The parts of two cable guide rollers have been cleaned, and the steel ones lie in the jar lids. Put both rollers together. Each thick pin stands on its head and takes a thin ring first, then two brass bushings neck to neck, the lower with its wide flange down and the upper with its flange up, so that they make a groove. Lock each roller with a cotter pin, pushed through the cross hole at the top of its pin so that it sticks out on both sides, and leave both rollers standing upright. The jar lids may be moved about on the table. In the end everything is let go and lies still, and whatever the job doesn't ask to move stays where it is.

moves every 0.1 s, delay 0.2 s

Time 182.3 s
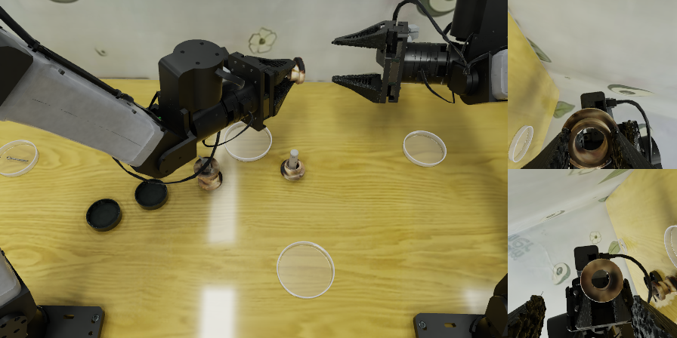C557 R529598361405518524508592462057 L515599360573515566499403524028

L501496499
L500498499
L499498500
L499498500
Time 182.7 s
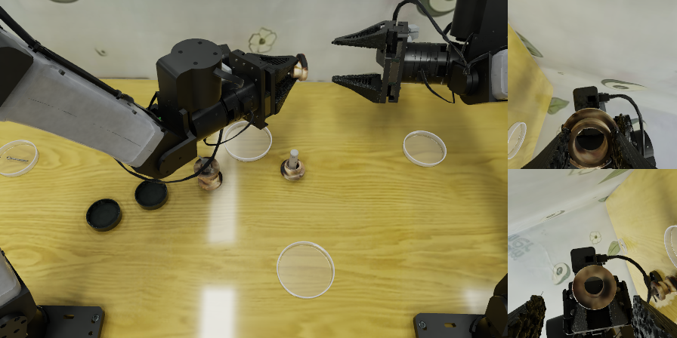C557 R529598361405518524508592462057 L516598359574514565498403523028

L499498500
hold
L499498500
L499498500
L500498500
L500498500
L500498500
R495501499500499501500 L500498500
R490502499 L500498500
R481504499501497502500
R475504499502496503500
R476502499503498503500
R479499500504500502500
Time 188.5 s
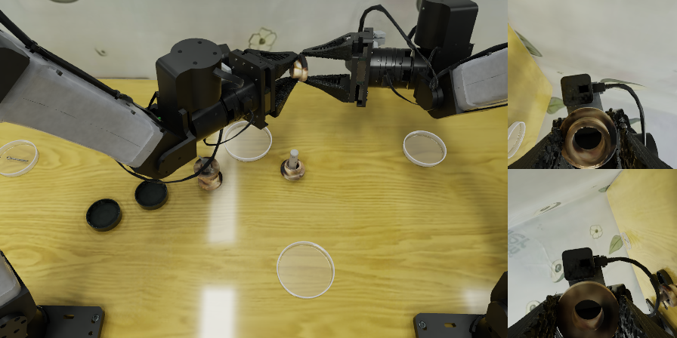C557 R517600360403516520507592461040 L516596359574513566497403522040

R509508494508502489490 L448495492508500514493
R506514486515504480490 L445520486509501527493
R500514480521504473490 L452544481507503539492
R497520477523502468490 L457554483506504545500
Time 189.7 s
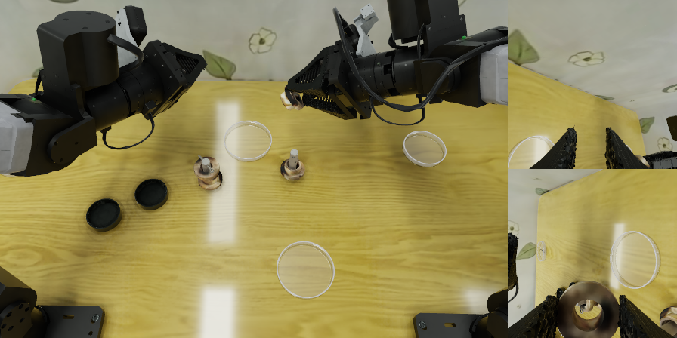C557 R514602347427561532567573512040 L477596356555538575568428487021

R507517485517480463490 L452542481497515548500
R507517486516479463490 L453535482497517547500
R508516488515478464490 L453529484496518546500
R508518488514477464490 L451527484495519545500
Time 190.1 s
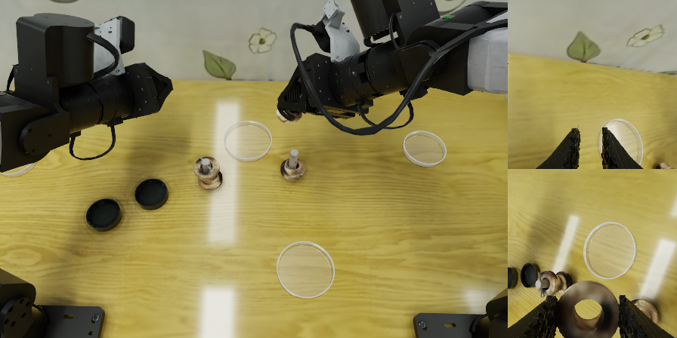C557 R512603342443576531581545537040 L463604354542557571590462477017

R508527488512476464490 L450527483492520544500
R508538489511476463490 L448528481489521543500
R510543493506483470490 L448527480487523542500
R511541498503490479490 L448529479484524541500
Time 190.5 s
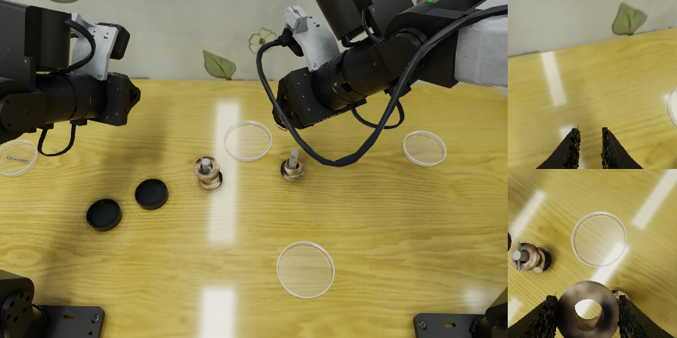C557 R510604338458585533578515561040 L449607353527570567593499464017

R511530502502496487490 L448533477480526539500
R510525502501498490490 L447535475477527537500
R508524500499498492490 L447533474474530534500
R507524499499499493490 L448531473472531531500
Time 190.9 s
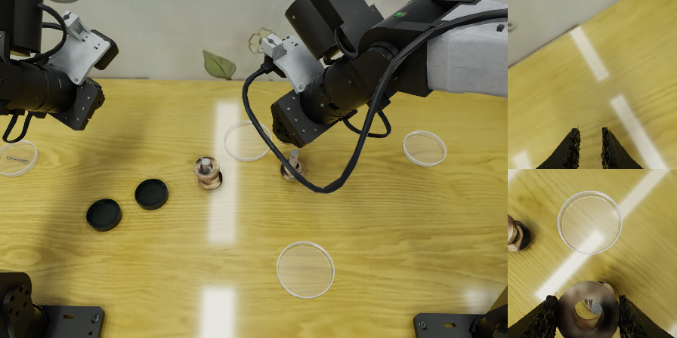C557 R511608338466588533574503568040 L432611353508583555577530444017

R507524499498499493490 L449530472470533526500
R507524499498499493490 L450530469468535523500
R505520499499499494490 L451529467467537518500
R503513500500499496490 L454528466466538514500
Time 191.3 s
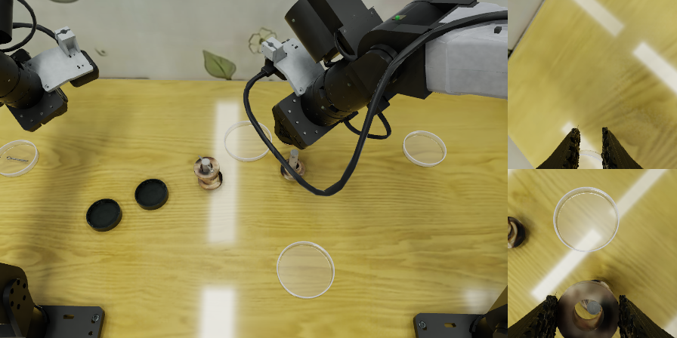C557 R513612337470590532573501568040 L414616352496592538550535421017

R500504501 L456527465465539509500
R498499502 L459526464465540505500
R498499501 L470523464468534502500
L481520463471529499500
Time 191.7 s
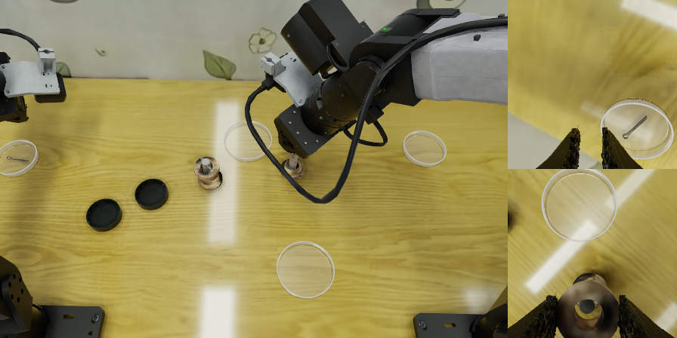C557 R514614337472590532573499569040 L399620352491597522522524405017

L495516464477520497500
L502514466480513495500
L506513468483507494500
L507512470484504494500
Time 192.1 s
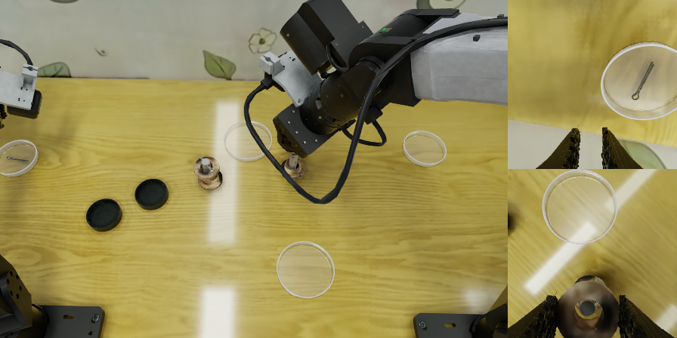C557 R513614337471590532573498569040 L392622350490599513501513401017

L507512471485502494500
L507512471485502494500
L507511473487501495500
L507507478489501496500
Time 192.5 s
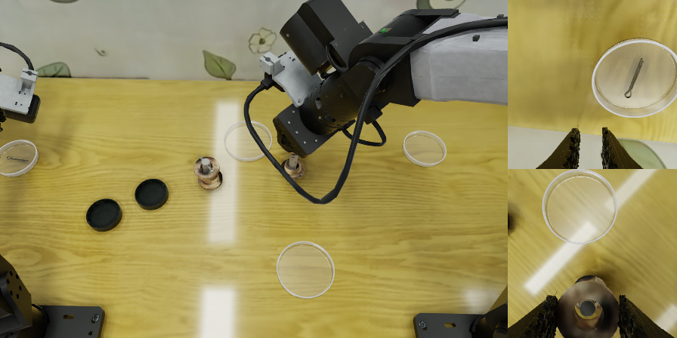C557 R513614337472590532573498569040 L392623348492599508498508400017

L506504483492500497500
L505503486494500497500
L503502491496500498500
L502501495
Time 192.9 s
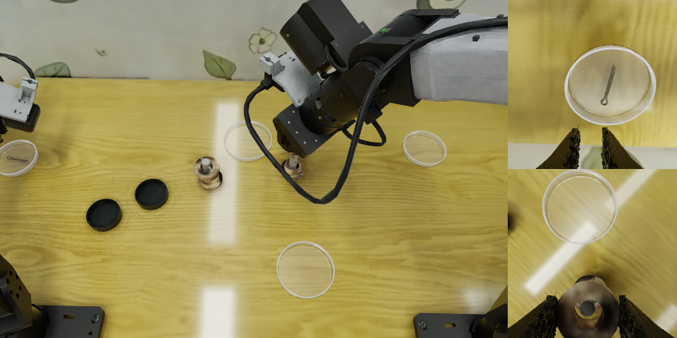C557 R513614337472590532573498569040 L393625344494600501498501400017

L501501498
hold
hold
hold
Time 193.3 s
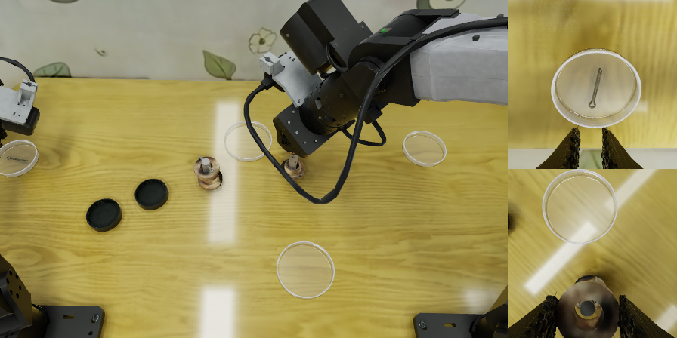C557 R513614337472590532573498569040 L394625342495600499498499400017

R501501499 L500505500
R502503497 L499510500
R503505496 L497517500
R504507495500501501490 L496525500
R504505496 L495525502502501501500
R502501497 L495522504503502501500
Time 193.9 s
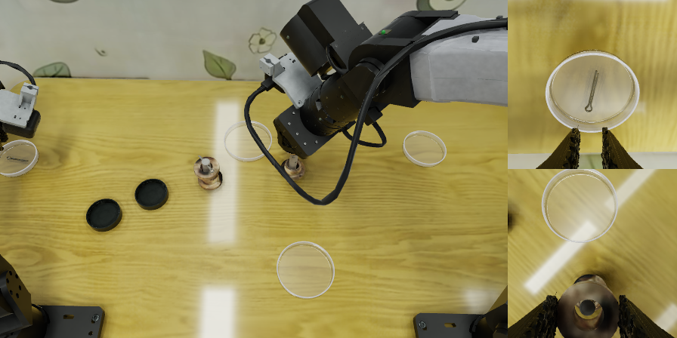C557 R514615337472591531573498569040 L393628341496600496498496400017

R499496500 L495513507504501502500
R499495500502500503490 L496508507504501502500
R500496499 L497505506504500501500
R500496499 L498505504503500501500
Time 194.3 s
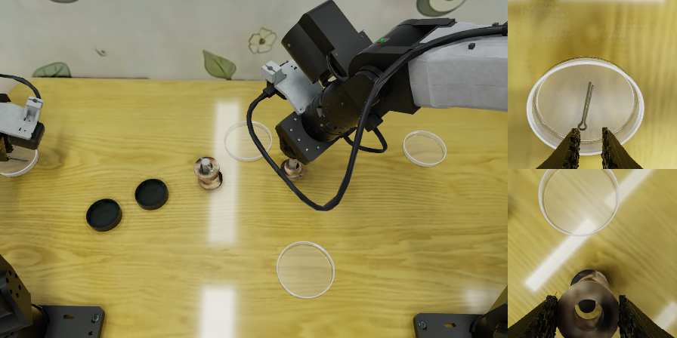C557 R514616336473591531573498569040 L393632341496600497497497400017

R500495499 L499504503
R499493500 L499504502
R499494500 L499506502
R500497500 L499506503
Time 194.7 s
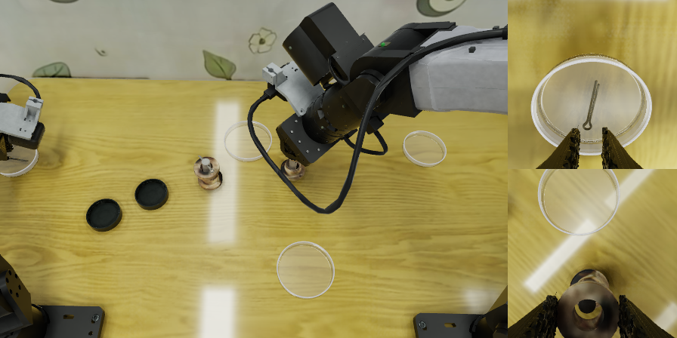C557 R515616336472590532573498569040 L392633341495600498497498400017

L499507502
L499508502
L500506501
L500503501
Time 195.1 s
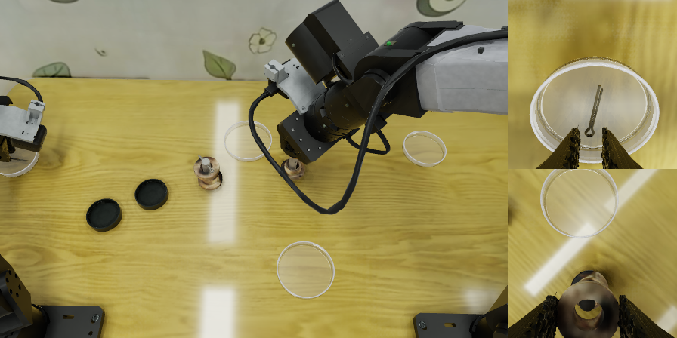C557 R515616336471590533573498569040 L392635342495600499497499400017

L500502501
hold
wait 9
R499502500 L500501500500500500483
R499504500 L500501500500500500483
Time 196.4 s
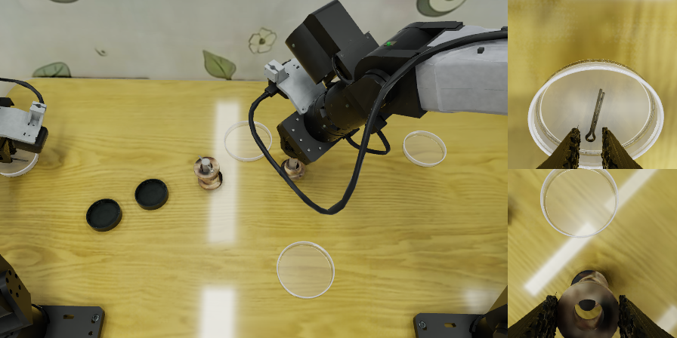C557 R515616336471590533573498569040 L392635342495600499497499400017

R500507500 L501502497499500500495
R500509500 L501502497499500500495
R500511500 L501502497499500500495
R499512500 L501502497
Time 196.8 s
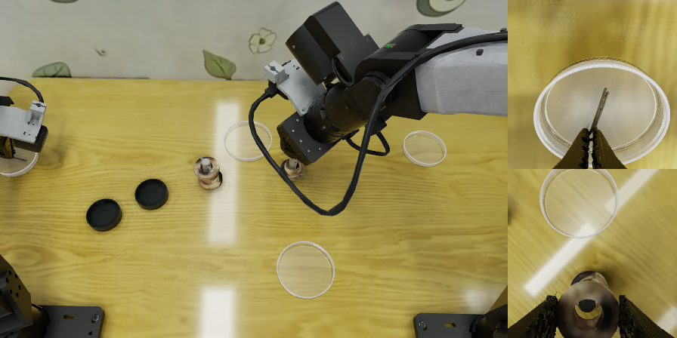C557 R515617336471590533573498569040 L392635343495600501497500400005

R500516500 L501496497
R500520501 L501489497
R500521501 L501477497
R499521501 L501464497
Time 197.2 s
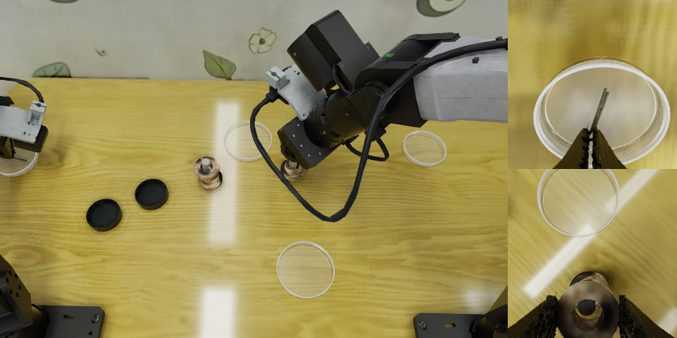C557 R515619336470589534573498569040 L392635343495600501497500400005

R499521500498500498490 L501458497
R499521500497500498490 L500455499
R500517500497500498490 L501462498
R500514500497500498490 L501469497
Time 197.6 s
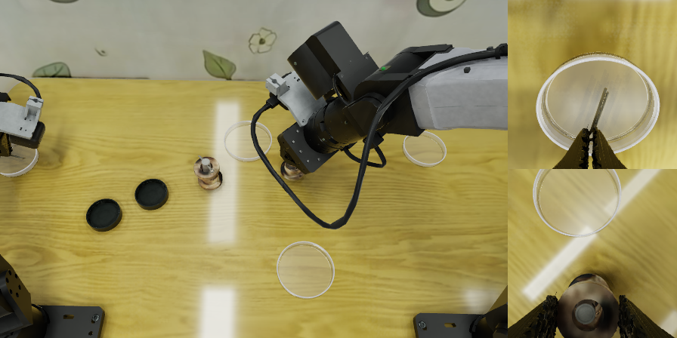C557 R515622336470589535573498569040 L392631343495600499497499400005

R500513499497500498514 L501475497
R500513498497500498514 L501476499
R500513498497500498513 L500476501
R501513497497500497500 L500476501
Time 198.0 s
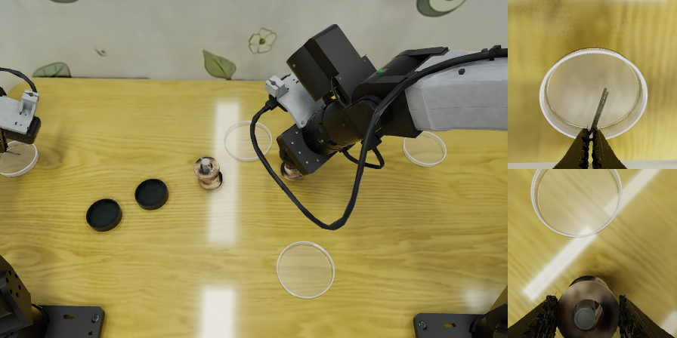C557 R514622337469588535573498569052 L392629342496600497497497400005

R502512497497500497500 L500479501
R502508498 L501487498
R501504498 L502496496
R501502498 L501500497
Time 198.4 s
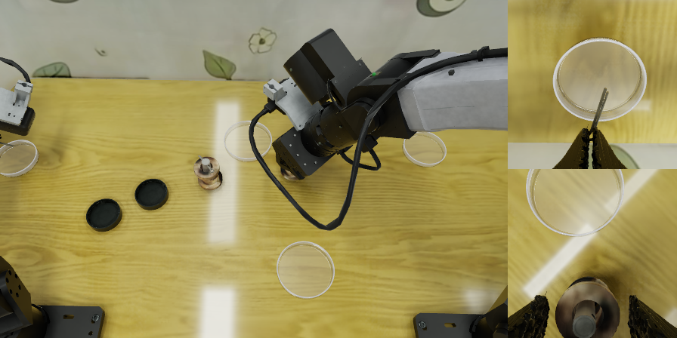C557 R514625336471590533573498569053 L392623343494600501497501400005

R501501499
R501501499
R501501499
R501501499 L499501502
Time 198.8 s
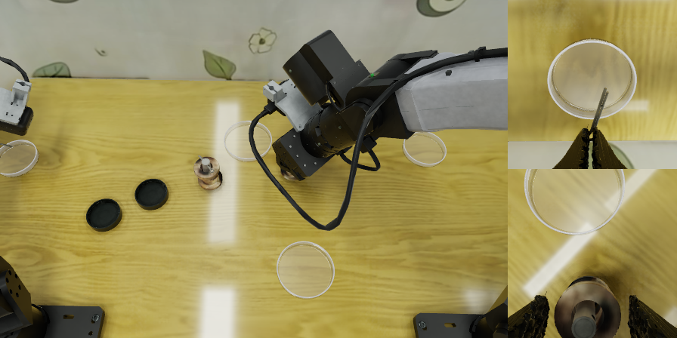C557 R514625336471590533573498568053 L392623341495600499497499400005

L499501502
R501501499 L499501502
L499501502
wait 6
R501489499 L505500505500498500495
R501478499 L511499509500495499495
R500459500 L527498517501487499495
R497439503 L542498522500480498495
R516437504504505504500 L558499523499473496495
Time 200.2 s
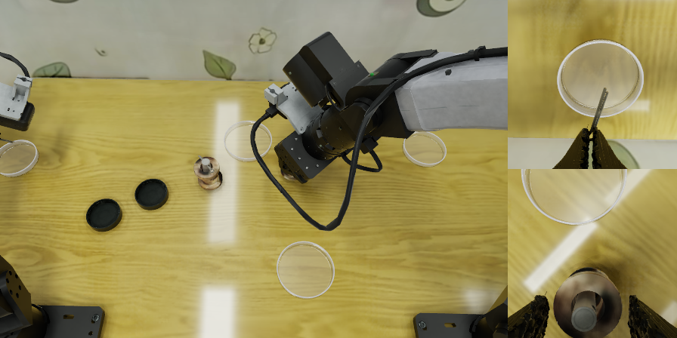C557 R516625335474592530573498568053 L394622345494600502500502400005

R539447500504509503500 L564499522498467495495
R562465497503515502500 L569499515497463495495
R572478499502518501500 L572499510496461494495
R577494493499520500500 L573499503496461494495
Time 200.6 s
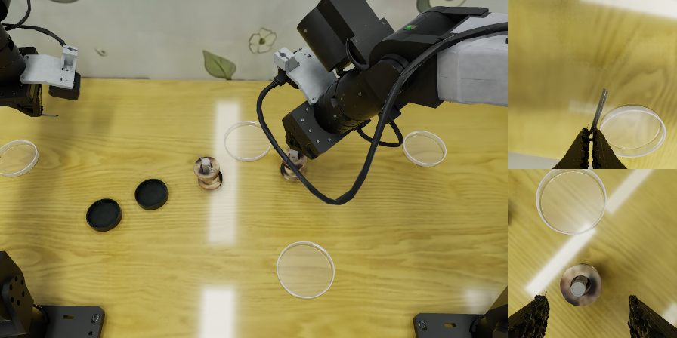C557 R522608337472589536578499563053 L414620356494600505521506402005

R577501490499522499500 L574499499495460494495
R571502488499522499500 L573500492495461495495
R564500488499521499500 L574500489494461495495
R547496492500516500500 L573501482494461495495
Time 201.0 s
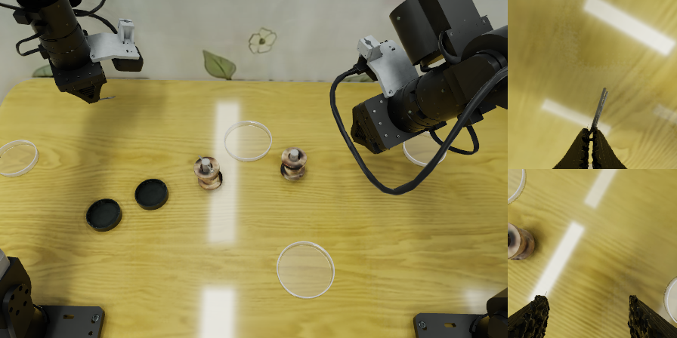C557 R547609335483590540591499542053 L438617360497600505549506413005

R533495494501512500500 L572501480493461496495
R517495495501506500500 L569501474493461497495
R509495496501503500500 L568501471493462497495
R506495497 L566502464492462498495
